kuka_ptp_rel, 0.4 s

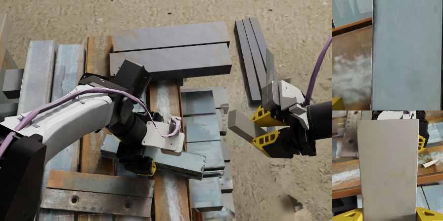R joints -1 98 77 -63 -56 -82, 324 -145 187, 7 83 -55, 100 -9 -1, 32. L joints -25 122 84 -43 25 75, 358 38 21, -5 -44 -90, -98 19 -4, 68. Camera 48 9 735, 50 1 -86, 1 -100 0

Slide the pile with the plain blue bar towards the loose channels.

R: GRIP(0.0)
L: PTP_REL {A1 -0.08, A2 -0.79, A3 0.96, A4 -1.74, A5 -0.15, A6 -0.13}
L: GRIP(69.0)
